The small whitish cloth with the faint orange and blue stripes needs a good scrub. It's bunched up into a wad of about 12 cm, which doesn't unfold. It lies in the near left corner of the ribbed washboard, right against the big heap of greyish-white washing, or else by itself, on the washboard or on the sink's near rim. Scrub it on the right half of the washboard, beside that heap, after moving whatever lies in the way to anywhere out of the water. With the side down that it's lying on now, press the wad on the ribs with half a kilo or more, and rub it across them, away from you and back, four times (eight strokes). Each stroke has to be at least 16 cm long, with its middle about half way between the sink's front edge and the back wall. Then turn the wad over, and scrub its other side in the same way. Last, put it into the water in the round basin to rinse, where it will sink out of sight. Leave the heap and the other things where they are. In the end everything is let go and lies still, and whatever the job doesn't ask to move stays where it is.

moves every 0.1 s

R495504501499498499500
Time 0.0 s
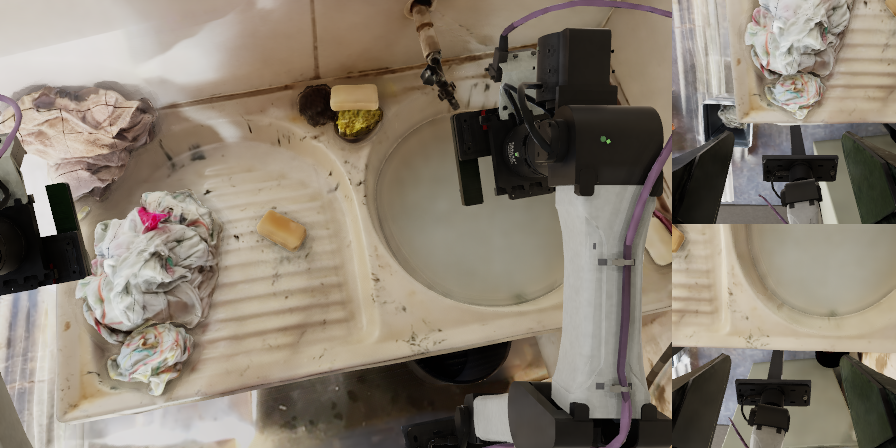C567 R550661332490588546598501519087 L417660304491587548598500519087

R490509502499497499500
R480518504497494498500
R471526506496491497500
R475521507498493497500
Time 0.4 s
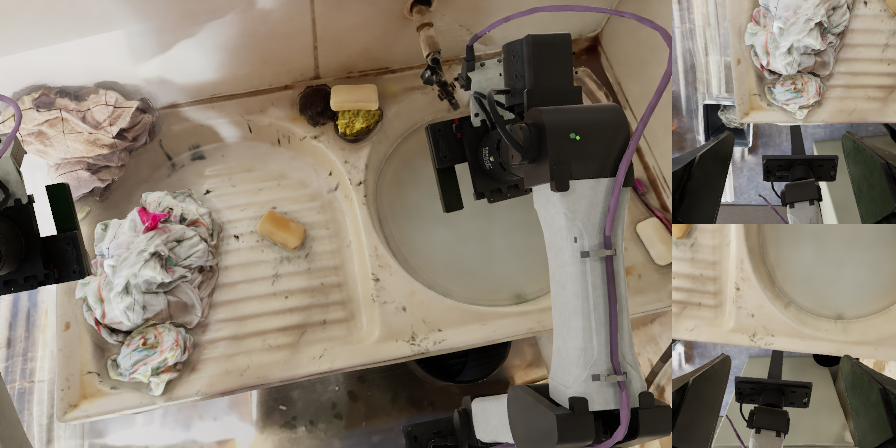C567 R543666332486590542596501528087 L417660304491587548598500519087

R475523509498494496495
R475525511498495496495
R469530511497493495500
R477525510497496496500
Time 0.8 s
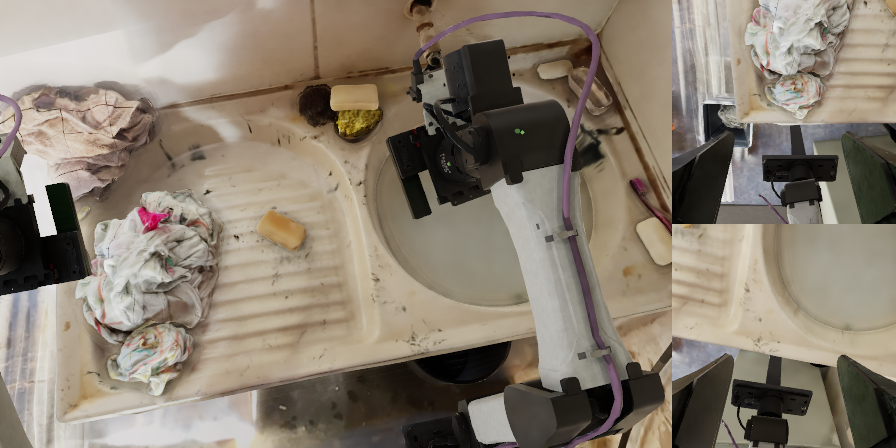C567 R535672334485591538593500537083 L417660304491587548598500519087

R477524511498496496500
R476525511498495496500
R469529510497493495500
R476525508497495496500
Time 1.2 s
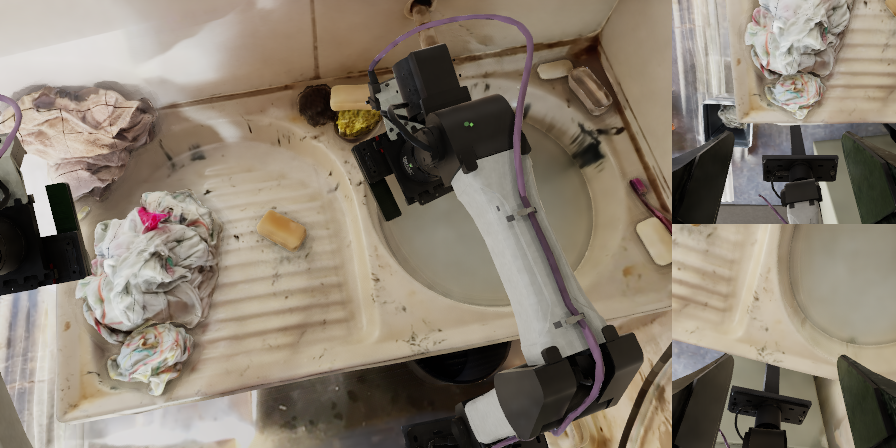C567 R525681337485593533588498547083 L417660304491587548598500519087

R476526508497495495500
R476526508497495495500
R470530508496492495500
R476526506497494495500
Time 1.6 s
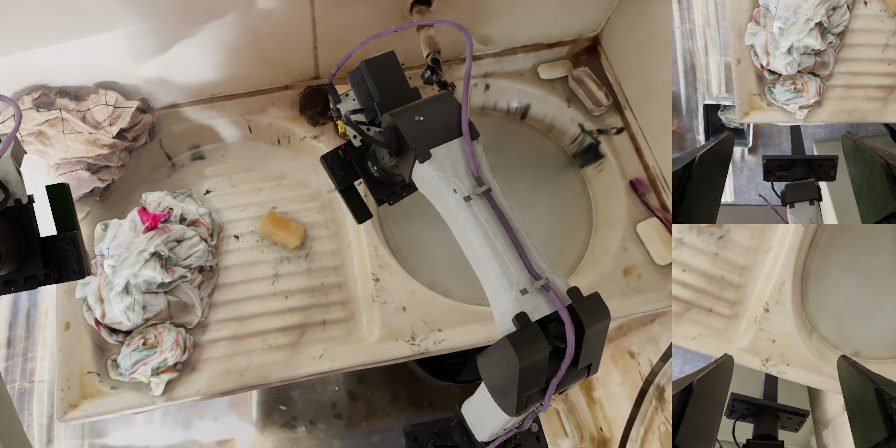C567 R517688339486595528585497553083 L417660304491587548598500519087

R477525506497494495495
R475525507498493495495
R470529508497491495500
R475523508498493496500
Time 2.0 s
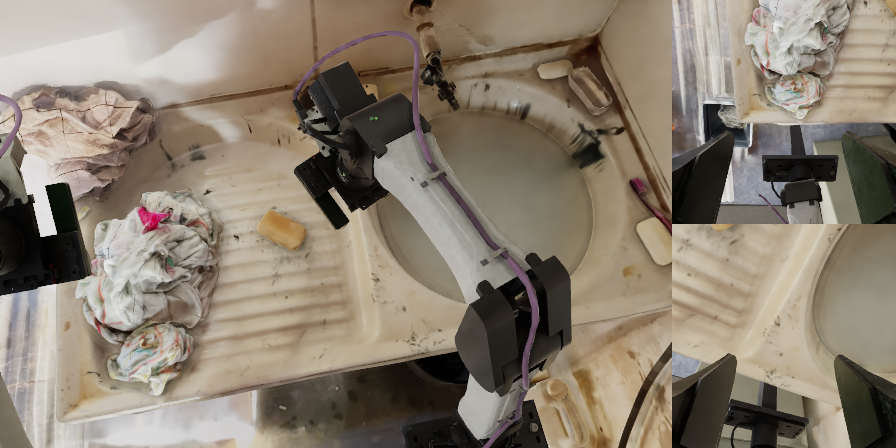C567 R508698341488597521579497561078 L417660304491587548598500519087

R474519509499492496500
R472516511500491496500
R466520512499489496500
R474519509499491496500
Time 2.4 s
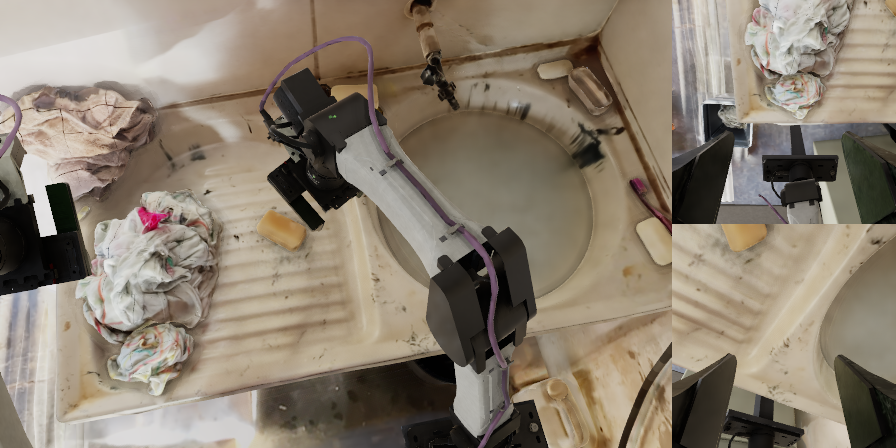C567 R498706343488598517574497567078 L417660304491587548598500519087

R476521508498491495500
R474520508498490495500
R468523509498488495500
R476521503497490495500
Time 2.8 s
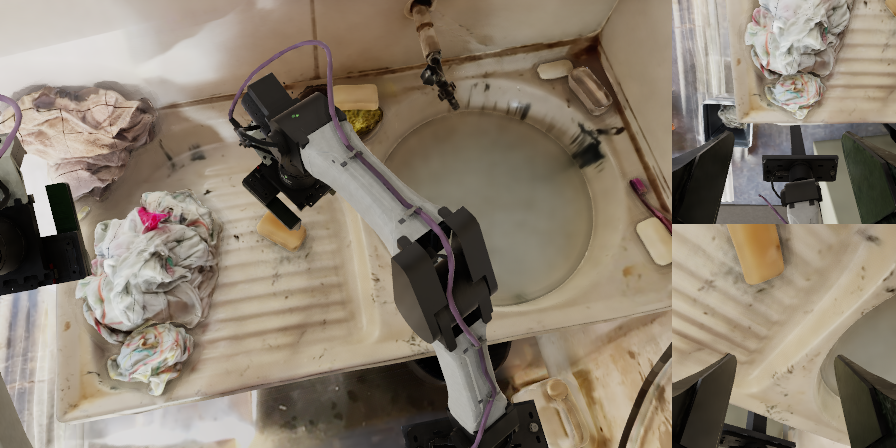C567 R490712347489598515568497573078 L417660304491587548598500519087

R480521501496490494500
R483516503497492495500
R483515503497492495500
R487516497495492494500
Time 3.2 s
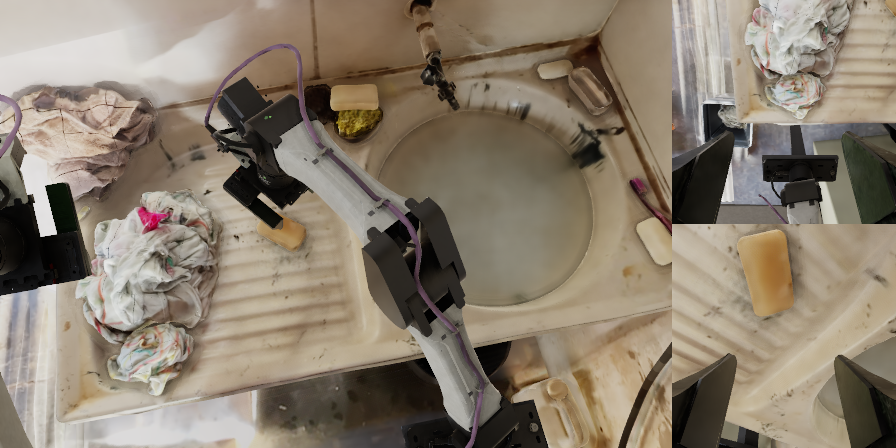C567 R481718350489598514562496579078 L417660304491587548598500519087

R492514494495493494500
R495512493495494494500
R497509493495495494500
R497508493495495495500
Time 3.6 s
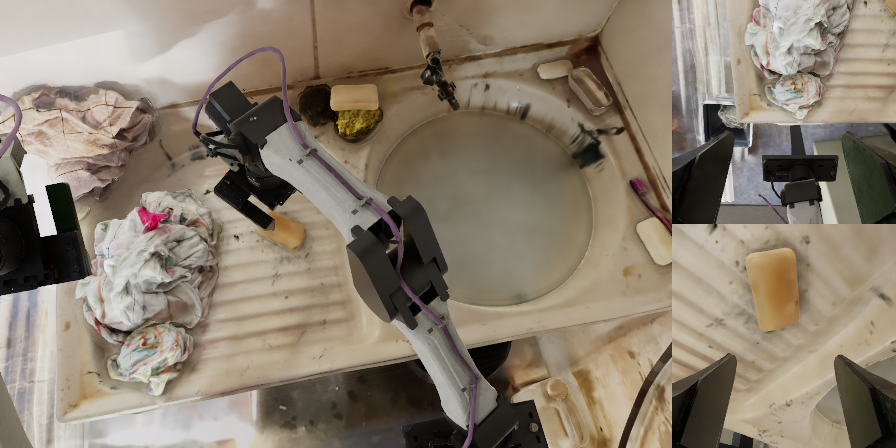C567 R477721352490599512558496581078 L417660304491587548598500519087

R498509492495495494500
R500509491495495494500
R499509491495496494500
R501508491495496495500
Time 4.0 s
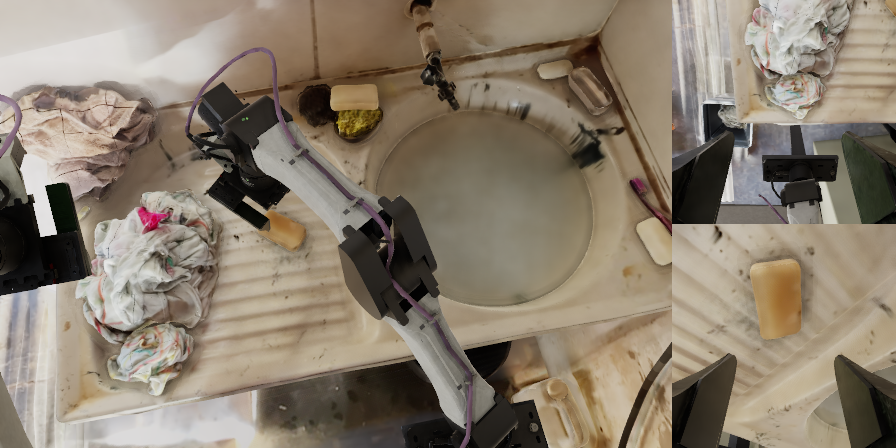C567 R475723352491599511556496583078 L417660304491587548598500519087

R502506491495497495500
R504505490495498495500
R505504491496498495500
R505504490496498495500
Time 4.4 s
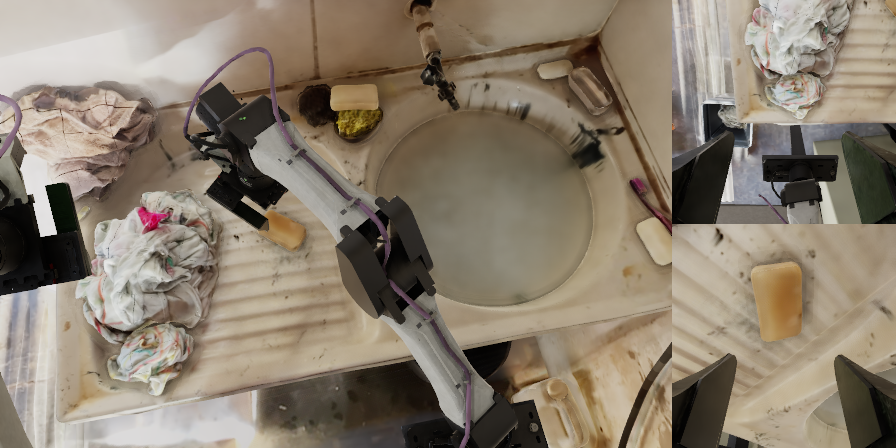C567 R475724352491599510555496583078 L417660304491587548598500519087

R505504490496498496500
R504504492496498496500
R503503495498499497500
R502502497
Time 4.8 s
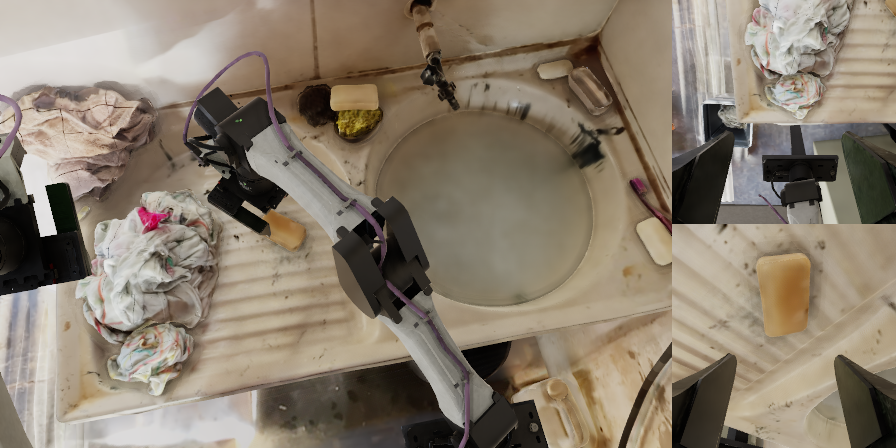C567 R476725350494600507554497584078 L417660304491587548598500519087

R502500498
hold
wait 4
R501505501
R501511501500499500500
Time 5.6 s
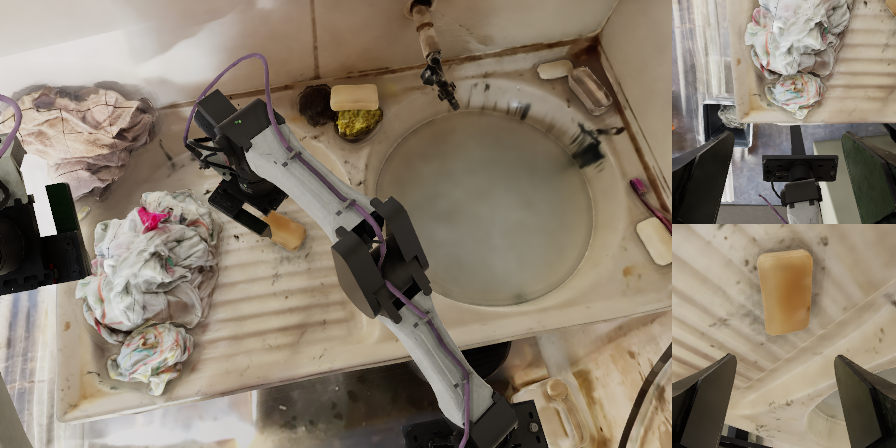C567 R476726349496600505554498584078 L417660304491587548598500519087

R499520503
R496526506502498502500
R492531510503498503500
R491534511504498504500
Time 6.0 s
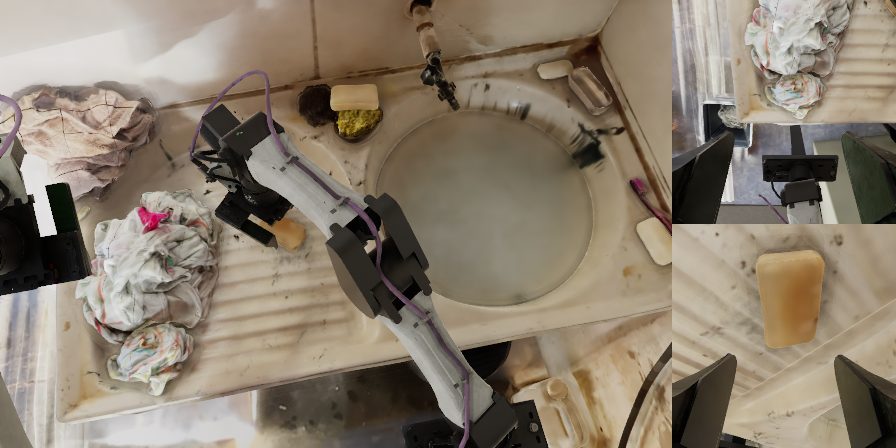C567 R478733348498600503552498585078 L417660304491587548598500519087

R490531512504499504500
R491531511503499503500
R491524511503499503500
R493520509502499503500
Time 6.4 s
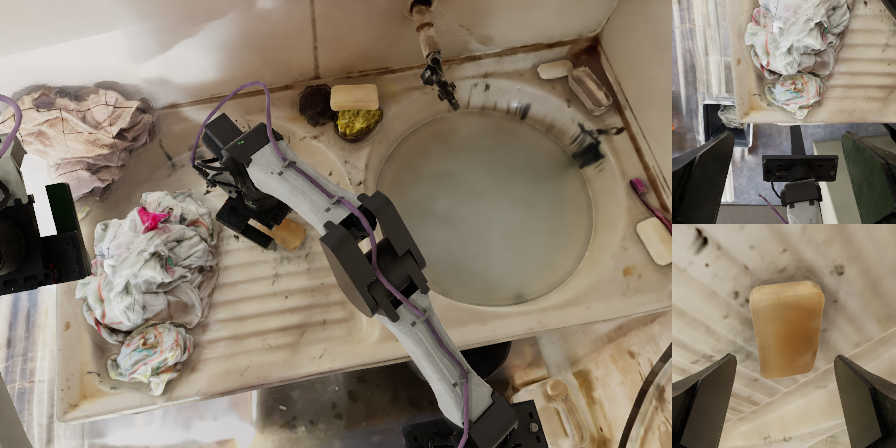C567 R476740349496600505552498586078 L417660304491587548598500519087

R495515506502500502494
R496511506501500502494
R496510505501500501488
R497509505501500501488
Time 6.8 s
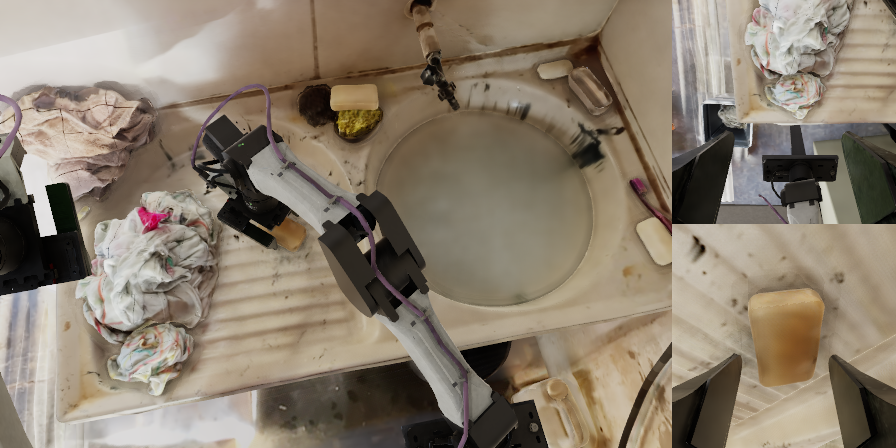C567 R476741350496600505551497586066 L417660304491587548598500519087

R496508505501500501488
R496507505501500502488
R497506504501500501488
R497503504501500501488
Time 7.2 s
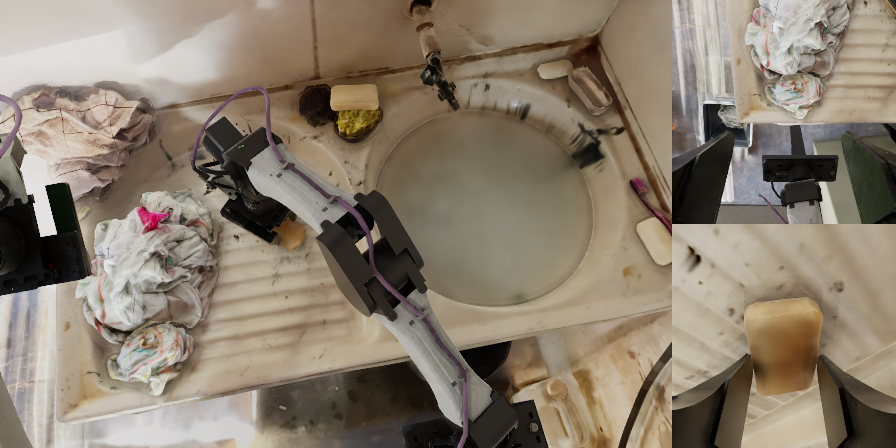C567 R476743350496600506551497586050 L417660304491587548598500519087

R498501502500500501488
R499501501500500501494
R499501501500500501494
R499494501500500501494
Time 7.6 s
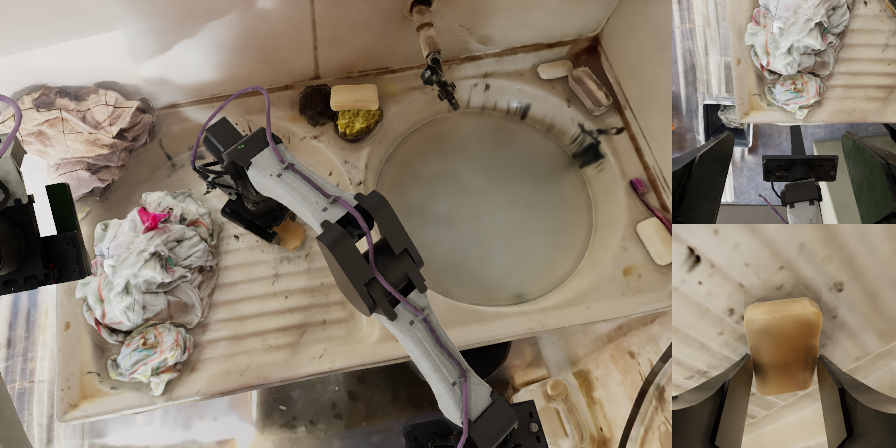C567 R476743350496600506551497586050 L417660304491587548598500519087

R499488500500500501504
R499476501
R498464502
R499457500
R503458496
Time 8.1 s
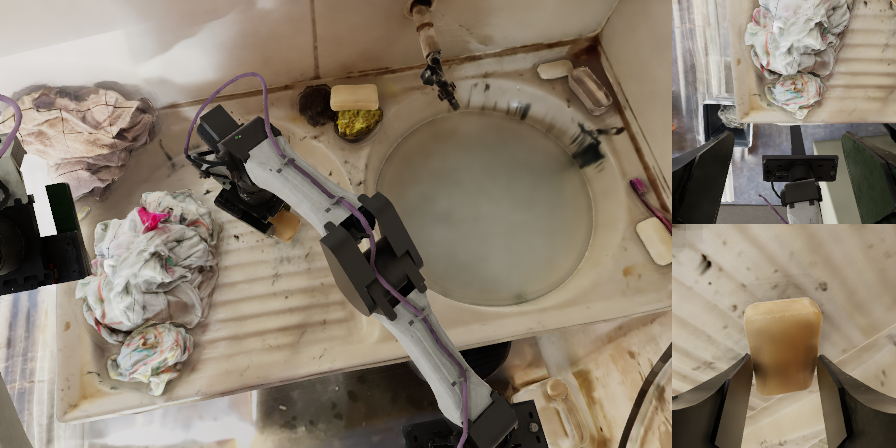C567 R473736353493599509551496586050 L417660304491587548598500519087

R507469492497500498500
R508478491497500497500
R507485492497500498500
R506488493
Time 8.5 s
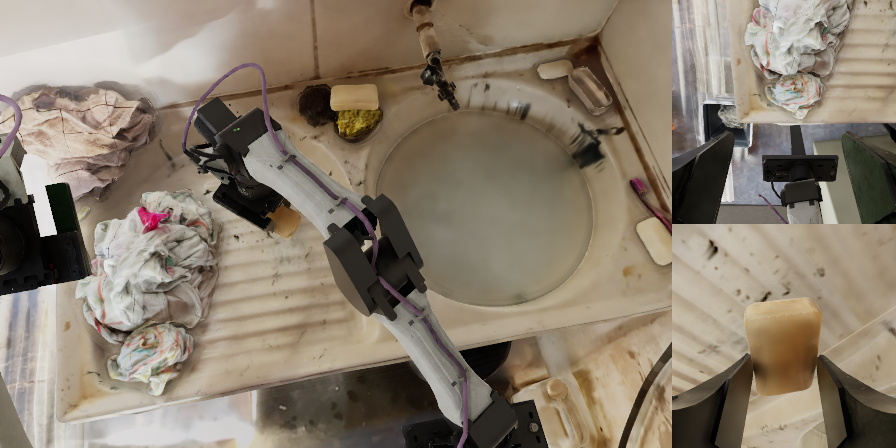C567 R474732352494600508551496586050 L417660304491587548598500519087

R505489495
R504489495
R503490497
R502491498
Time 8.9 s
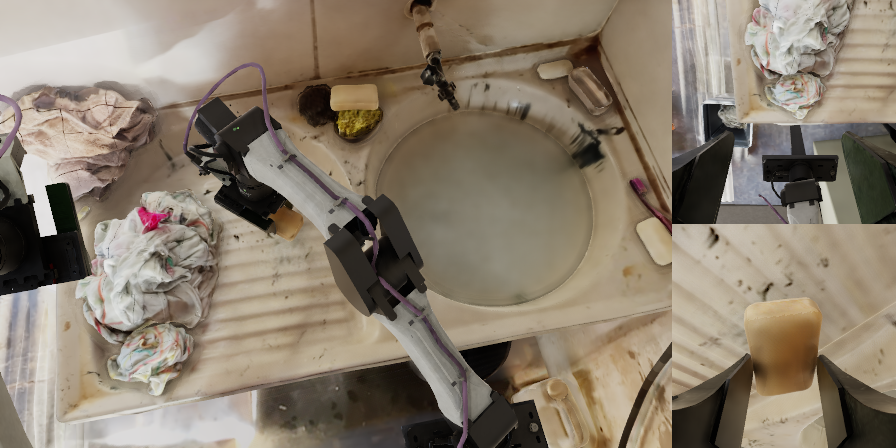C567 R475732351496600506551497586050 L417660304491587548598500519087

R501492499
R499493500
R499493501
R498493501
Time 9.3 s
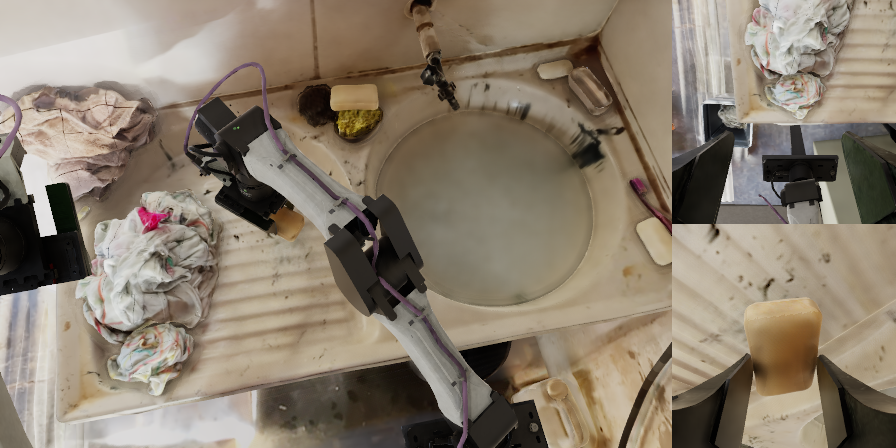C567 R475731351496600505551497586050 L417660304491587548598500519087

R498494501
R498494501
R499494502
R499495502
R499495501
R498495501
R498495501
R499496501
R499497501
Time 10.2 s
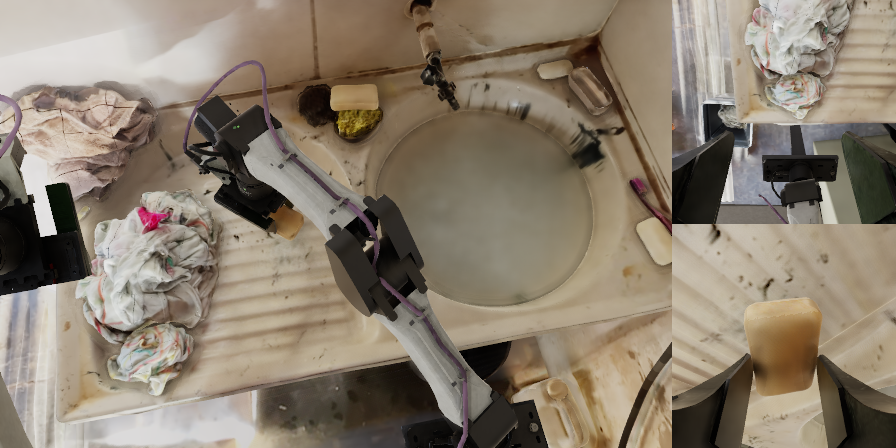C567 R475730351495600506551497586050 L417660304491587548598500519087

hold
hold
hold
hold
R505499496500501500500 L500503499500502500500
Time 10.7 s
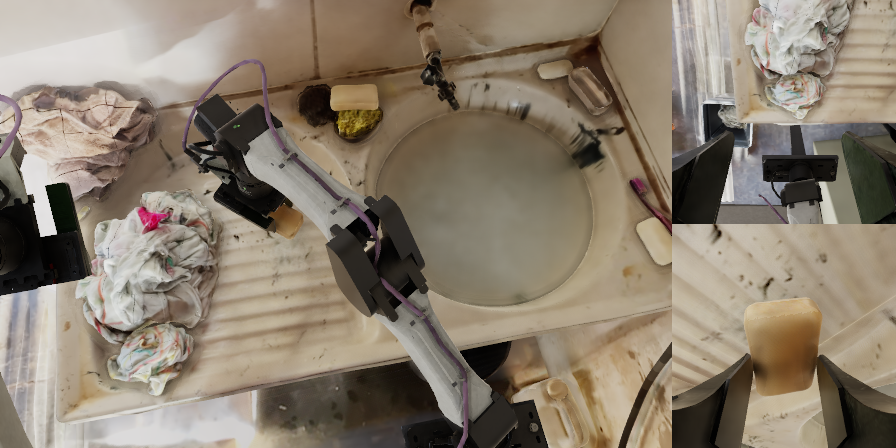C567 R475730351495600507551497586050 L417660304491587548598500519087

R510496493 L501506499499504501500
R521491485501503500500 L502511498499509501500
R528487482502505500500 L503512497499514502500
R524491487503505501500 L503508498501514502500
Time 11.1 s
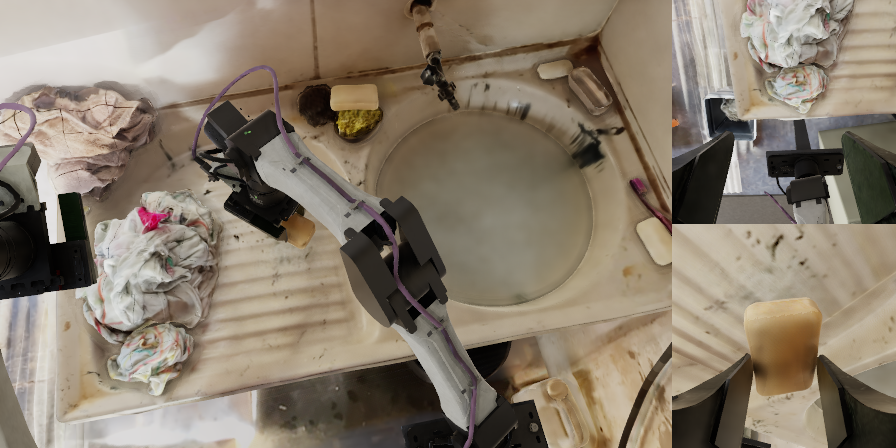C567 R482725344496600505551497586050 L417666304494590543599500513087

R525494490504507501500 L505506497502516503500
R528500488503508501500 L505506497503517503500
R535503482502509500500 L505510496503519503500
R527503488502508500500 L504505498503516502500
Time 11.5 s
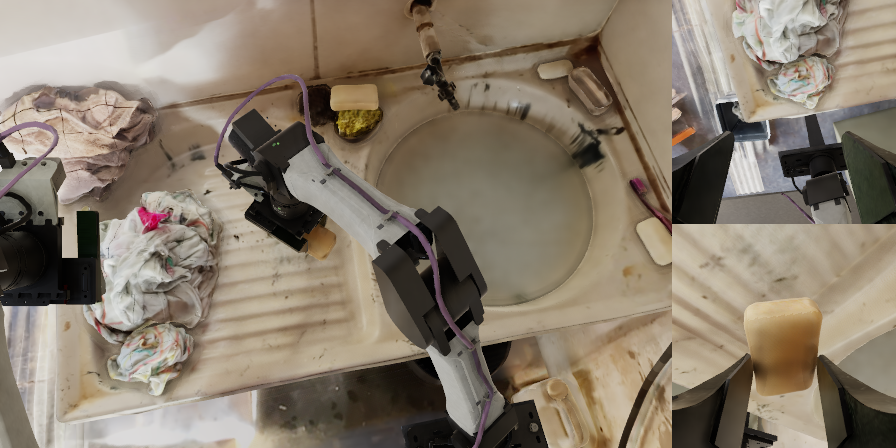C567 R489721339495600507554497584050 L418670302499591541600501500087

R526504489504508500500 L503506498503516502494
R528507487504509500500 L503507498503516503494
R537510481503510499500 L504512496502518502500
R530508488503509498500 L503506497502515502500
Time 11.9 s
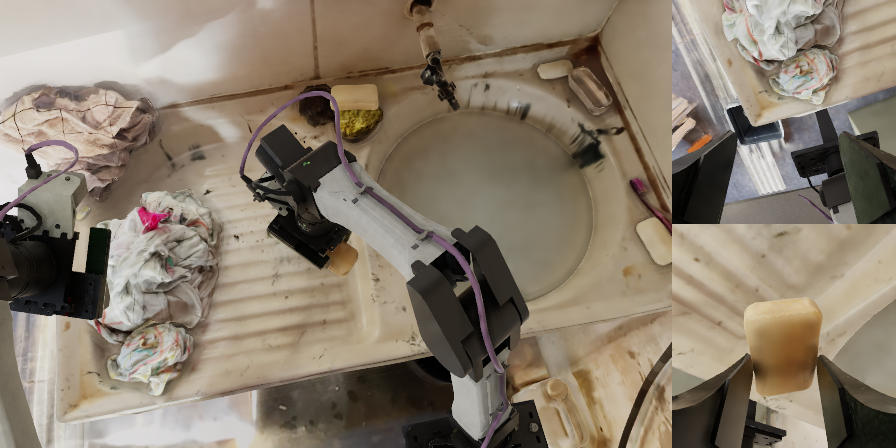C567 R500719331494599508559497581050 L419676301504592538599503484082

R529507490504509499500 L503506498503515502500
R530509488505509499500 L503507498503516502500
R538512481504510498500 L504512496501518502500
R531510486503509497500 L504507497502515501500
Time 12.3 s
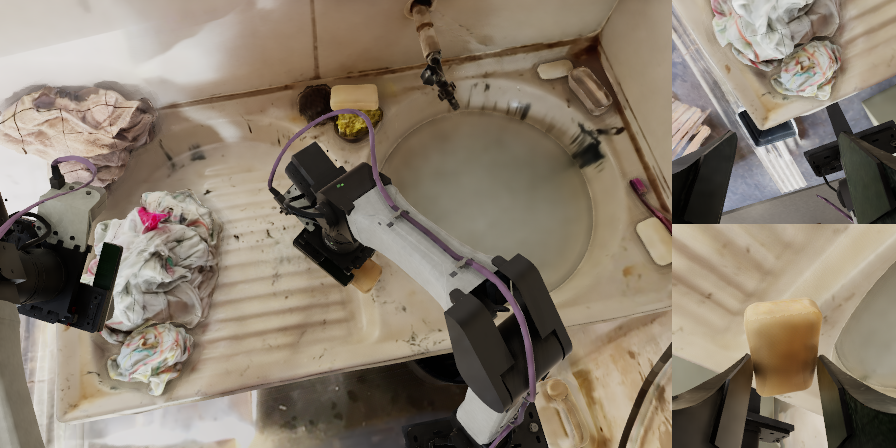C567 R509719324494599511564495577050 L419680300508593536595503470082

R530509488503509498500 L504507497502515501500
R532511487504509498500 L504509497502516501500
R540512480503510497500 L505512495502518502500
R532510485502508497500 L504508496502515501500
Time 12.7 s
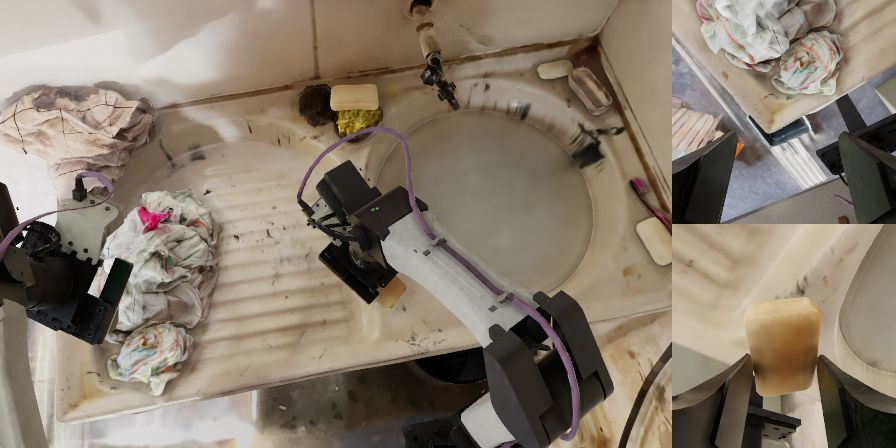C567 R518719318494599514568493573050 L420685298511594532590503457082

R531512486502508497500 L505509496502517501495
R534518483502508497500 L506512497502520501495
R534520482501508496500 L506513496501519501500
R529523486501507496500 L507516495500522501500
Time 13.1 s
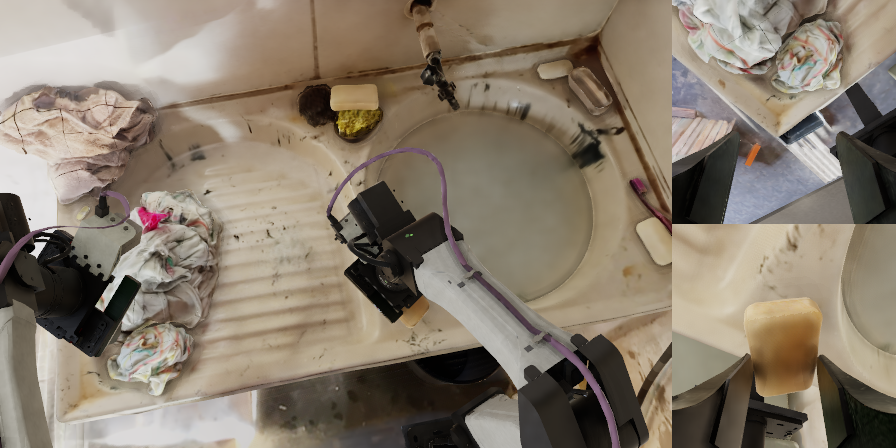C567 R526720312495598517572492569050 L420691297515595528583503444078

R524528491501505497500 L507518495500525502500
R520535493500504496500 L508523493499528502500
R515536496501503497500 L509525493499530502500
R508529501502501498500 L509525494499531502494
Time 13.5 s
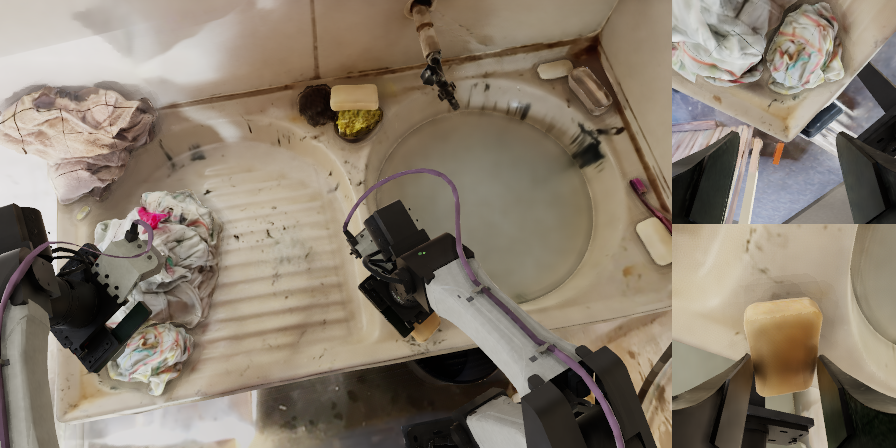C567 R531727308496599516574493566050 L421700294519596519567502426077

R506525504502501498500 L508524495499531502494
R506518504502501498524 L507525495499531502495
R506515503501501497524 L507526494498531503500
R507509500500501496517 L506525493498529503500
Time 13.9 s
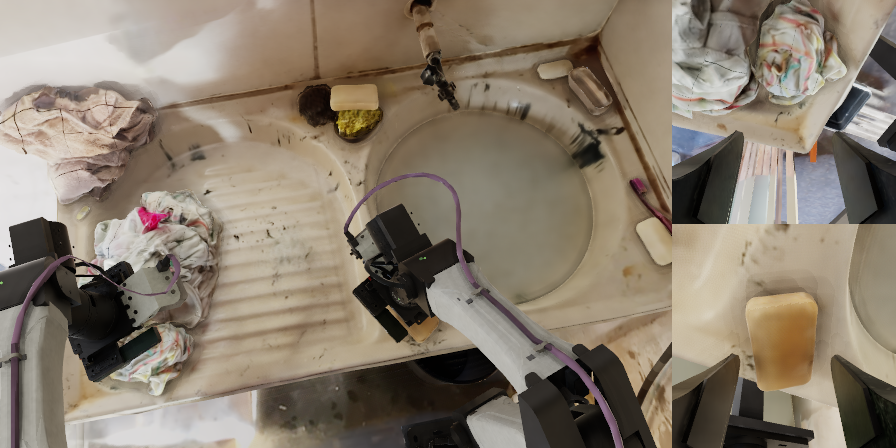C567 R531729309495598518575492566073 L424709293522597512544501410071

R507503498499501496500 L504523493497526503500
R508491498499501496500 L501516495498520503500
R507480499499501496500 L501511496498516502500
R507479500499501496500 L501507496498511502500
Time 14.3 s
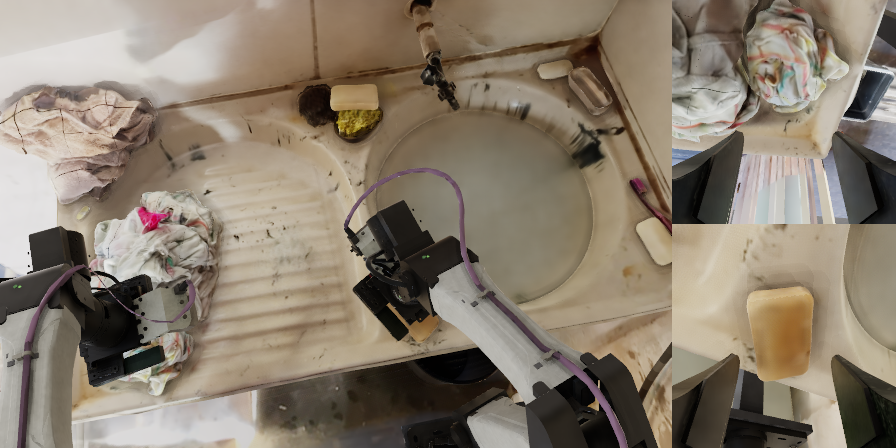C567 R531726310494598519575491566073 L424713292521597508529502404071

R507481499498501496500 L501505495497508501500
R510488495497501495500 L501504495497505500500
R510490494496501494500 L501503494496504500500
R509490496497501495500 L502503494496503500500
